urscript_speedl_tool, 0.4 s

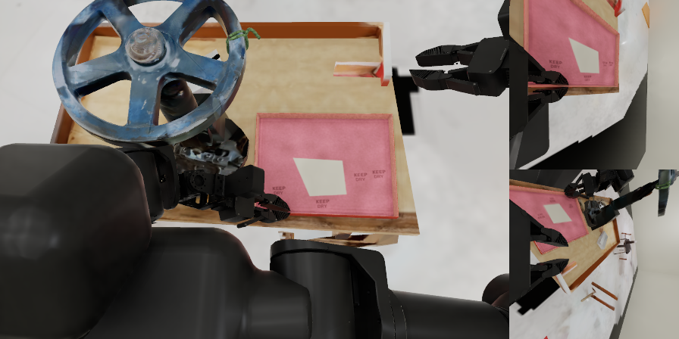R 259 643 435, -71 57 41, 49 0 87, 28. L 0 835 220, 73 69 -4, -5 0 -100, 4. Camera 854, -6 93 35, 100 7 0

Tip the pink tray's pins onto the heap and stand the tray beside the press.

speedl(in_tool([0.000, 0.000, 0.000, 0.00, 0.00, 0.00]), a=5) # right
rq_move(177) # right
speedl(in_tool([0.007, 0.002, -0.003, 0.00, 0.01, 0.01]), a=5) # left
rq_move(175) # left
